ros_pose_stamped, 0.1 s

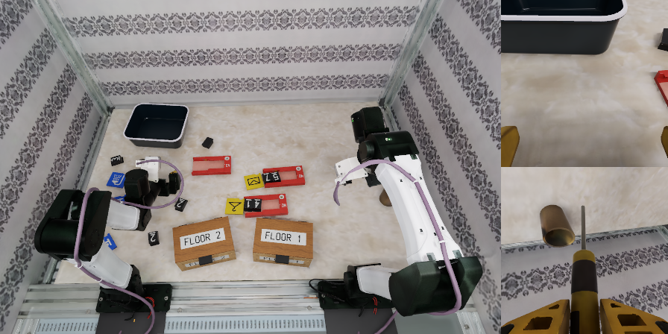R 264 -359 235, 37 -43 -82, 93 20 31, 17. L 380 281 57, 90 -4 -44, -5 -100 -1, 93. Camera -167 -41 893, 56 2 -83, -1 -100 -3
right_pose: {position: {x: 0.2635, y: -0.3592, z: 0.2347}, orientation: {x: 0.631, y: 0.716, z: -0.043, w: 0.295}}
right_gripper: {position: 0.0170}
left_pose: {position: {x: 0.3801, y: 0.2807, z: 0.0566}, orientation: {x: 0.849, y: -0.025, z: 0.527, w: 0.009}}
left_gripper: {position: 0.0930}

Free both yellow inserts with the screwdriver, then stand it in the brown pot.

right_pose: {position: {x: 0.2704, y: -0.3875, z: 0.2290}, orientation: {x: 0.639, y: 0.704, z: -0.025, w: 0.310}}
right_gripper: {position: 0.0015}
left_pose: {position: {x: 0.3802, y: 0.2807, z: 0.0568}, orientation: {x: 0.849, y: -0.025, z: 0.528, w: 0.009}}
